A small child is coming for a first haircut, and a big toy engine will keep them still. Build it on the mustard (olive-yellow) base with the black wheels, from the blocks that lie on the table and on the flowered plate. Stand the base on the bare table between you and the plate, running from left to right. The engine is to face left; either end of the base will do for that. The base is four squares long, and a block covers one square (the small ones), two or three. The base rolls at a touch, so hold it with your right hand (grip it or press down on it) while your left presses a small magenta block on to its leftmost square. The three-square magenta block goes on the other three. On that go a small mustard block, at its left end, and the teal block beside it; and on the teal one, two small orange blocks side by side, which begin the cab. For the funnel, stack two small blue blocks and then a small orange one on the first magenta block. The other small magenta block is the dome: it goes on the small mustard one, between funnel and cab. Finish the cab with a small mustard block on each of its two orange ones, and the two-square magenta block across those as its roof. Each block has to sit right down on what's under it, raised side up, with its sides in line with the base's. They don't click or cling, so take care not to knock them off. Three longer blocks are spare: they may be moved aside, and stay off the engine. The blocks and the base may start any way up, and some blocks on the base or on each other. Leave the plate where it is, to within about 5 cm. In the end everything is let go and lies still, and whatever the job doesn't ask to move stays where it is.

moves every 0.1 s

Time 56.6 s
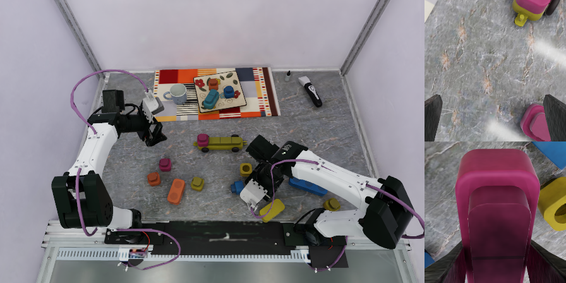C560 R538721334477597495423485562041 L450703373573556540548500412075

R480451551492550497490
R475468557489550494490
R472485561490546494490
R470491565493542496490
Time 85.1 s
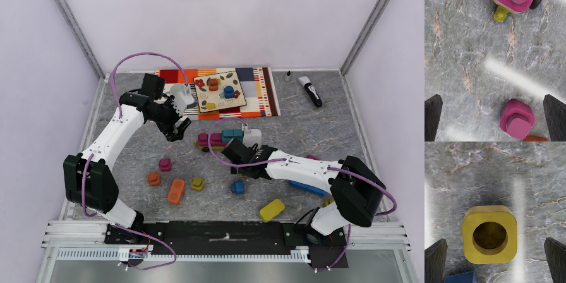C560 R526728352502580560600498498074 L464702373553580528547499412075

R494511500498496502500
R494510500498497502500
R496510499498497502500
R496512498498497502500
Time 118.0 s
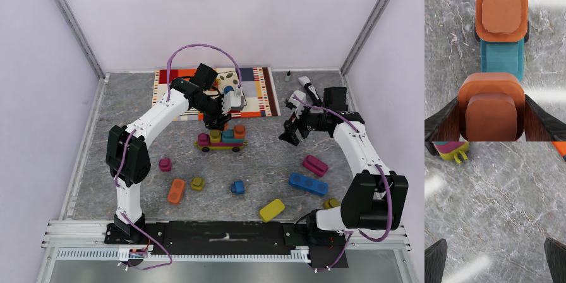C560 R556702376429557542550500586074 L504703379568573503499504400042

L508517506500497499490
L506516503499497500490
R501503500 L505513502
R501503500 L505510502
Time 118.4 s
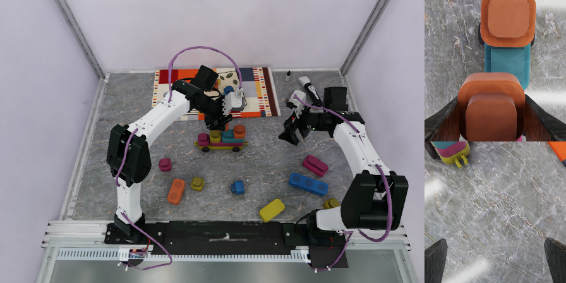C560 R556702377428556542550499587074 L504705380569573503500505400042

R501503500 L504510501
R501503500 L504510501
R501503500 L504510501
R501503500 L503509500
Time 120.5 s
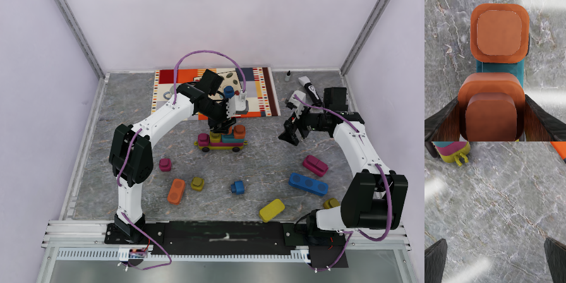C560 R556702376428556541550500587074 L507708379568573503500504400042

L504505495500503501490
L503505496
L502505497
L500505499
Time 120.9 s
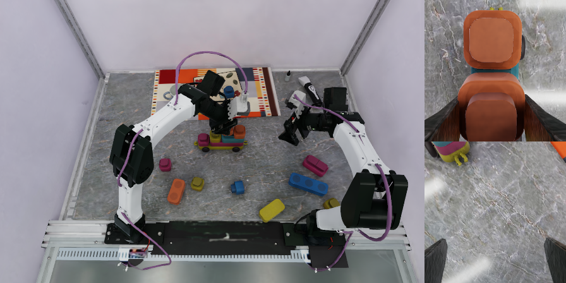C560 R556703376428556542550500586074 L509708377568573502499503400042

L500505499
L499505499
L499504500
L499503499
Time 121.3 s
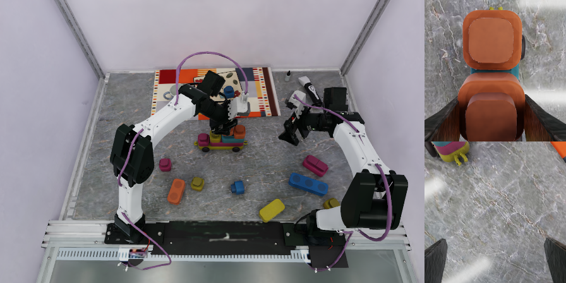C560 R556703376428556542550500586074 L509709377568573501498503400042

L499503499
L499502499
L499502499
hold
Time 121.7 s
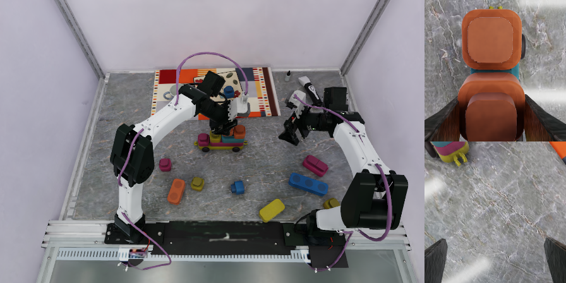C560 R556702377428556542550500586074 L509709377568574501497504400042

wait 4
L500502500
L500503500499500501490
L500505500
L501506501498500501490
L501506501
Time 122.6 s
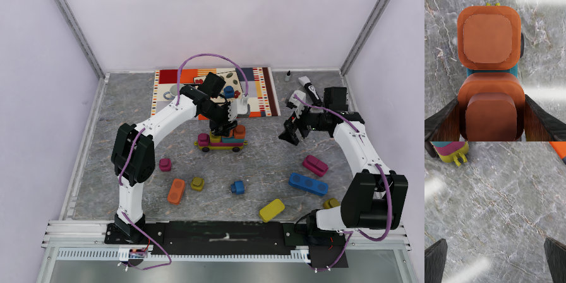C560 R556702377428556542550500586074 L508712377567574500497502400042

L501506501
L501505501499500501490
L501504501
L501506501499500501490
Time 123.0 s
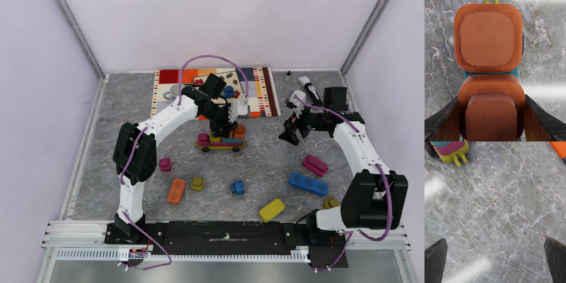C560 R556702377428556542550500586074 L508714377566575499497500400042

L501505501
L501503501
hold
hold
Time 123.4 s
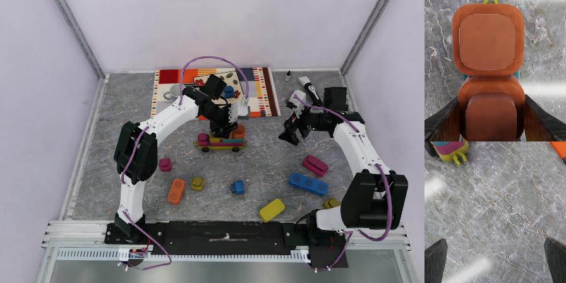C560 R556702377428556542550500586074 L508715377565576498497500400042

hold
R495497496500497500500 L501499501500500500534
R490494492500495500500 L501500501500500500534
R477495479501488500500 L501499501500500500530
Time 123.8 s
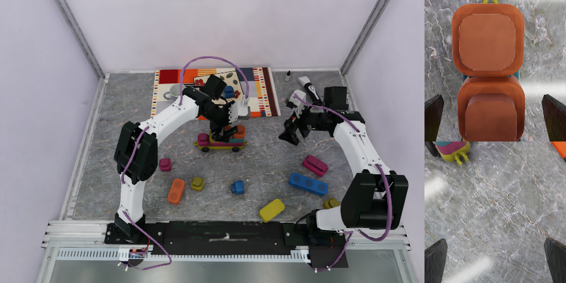C560 R556702376428556541550501587074 L508715377565576498497499400074

R464497466501481501500 L501498501
R449503446502472502500 L501492501501500499500
R442508431503466504500 L501486501503500498500
R440518420502463507500 L501476501505500496500
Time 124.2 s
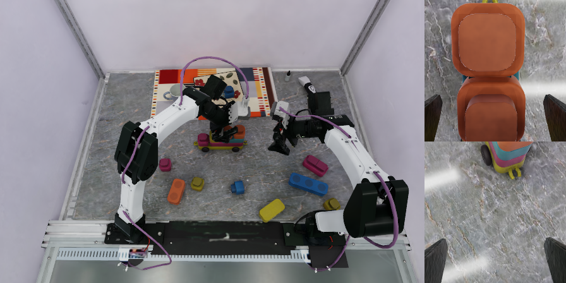C560 R542703363421557522527500596074 L508715377565576498497499400075

R443523418502462508500 L501465501507500494500
R452527427502466509500 L495451503510498493500
R459527438503470509500 L488437505513495491500
R469523457504478509500 L463439505510486494500
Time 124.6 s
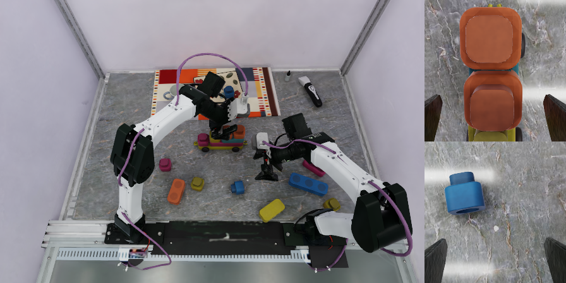C560 R528713340416554494495504600074 L508708377568573503498505400075

R475520470505484508500 L439450505506477498500
R482513483505490508500 L418474502498470503500
R486509489504493507500 L410493500493466506500
R490504492503495506500 L419506493490469506500
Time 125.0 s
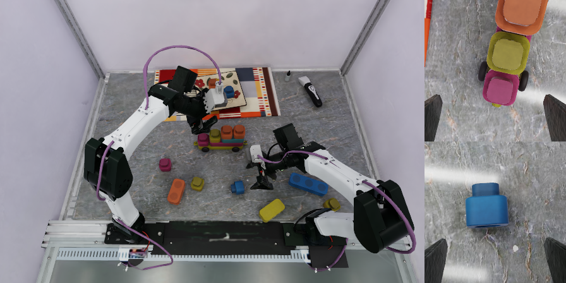C560 R524719336416553488486501599074 L486699378564574521523508403075

R492503492501496505500 L428512486489473506500
R494503491500496505500 L444508485491479504500
R495503490499497504500 L455504486493484503500
R496502490499497504500 L466499489496488502500
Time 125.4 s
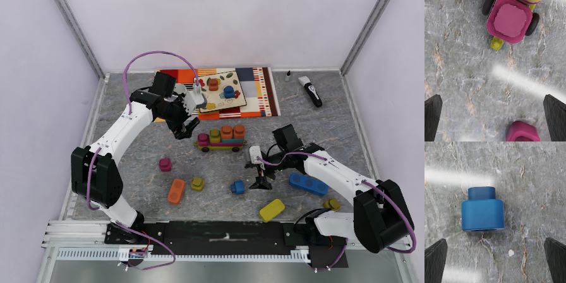C560 R523719336415552489486498599074 L470703375555579526541502409075

R496502490498497504500 L474498489497491501500
R496501490498497504500 L480497490497493500500
R496501490498497503500 L484496491498494500500
R497501491498497503500 L489495493499495499500
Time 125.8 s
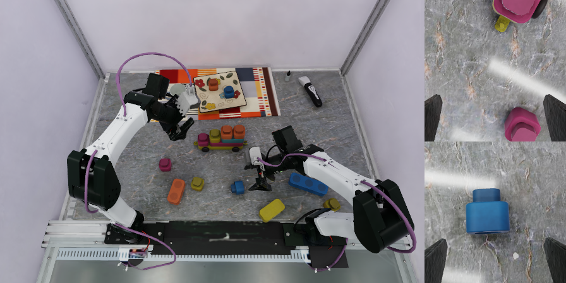C560 R522720335415551487485499599074 L466704374553580527545501411075

R497499494499498502500 L492495493499496499500
R498498498 L493494493499497499500
R499499499 L494494494499497499500
L494494494499497499500
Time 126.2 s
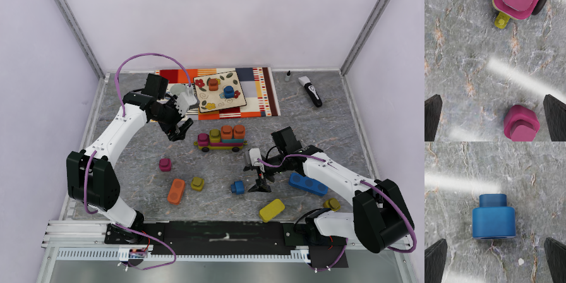C560 R522719333414549485483500599074 L465704374553581527545500411075

L495494495
L497497496
L499500497
L500502498
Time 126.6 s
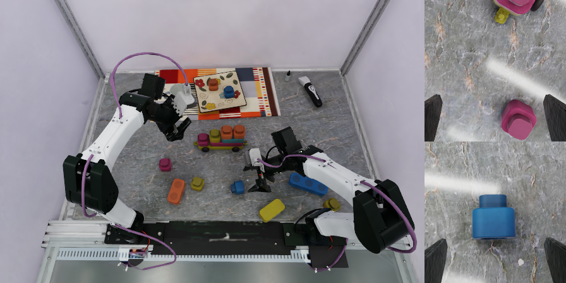C560 R522719333414549485483500599074 L464702373552580528548500412075

L501502499
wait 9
R499505500
R498509500
R493520500501499500500
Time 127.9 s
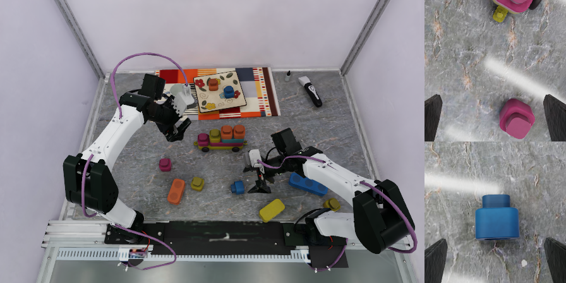C560 R521721332414549485483500598074 L464702372552581528548499412075

R489527502
R490525504
R490523507
R490518510503501500500
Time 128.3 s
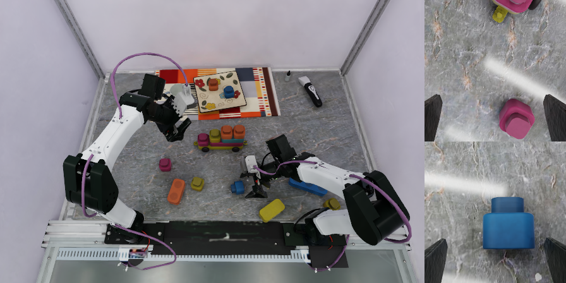C560 R519728330414548482480502598074 L464702372552580528548499412075

R490518510503501500500
R492517508
R494515508503502500500
R494512509503502500500
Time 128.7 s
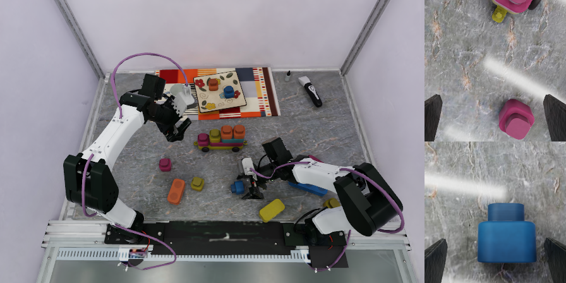C560 R517732331414548481480501598074 L464702372552581528548499412075

R495512508503502499500
R496511508503502499500
R496511507502502499500
R497511507502502498500
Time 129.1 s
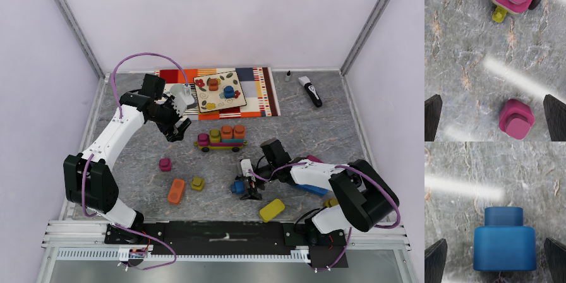C560 R515734331414547482480500598074 L464703372552581528548499412075

R497510506501502498500
R498509506502502498500
R500508505501502498500
R500507505501502498500
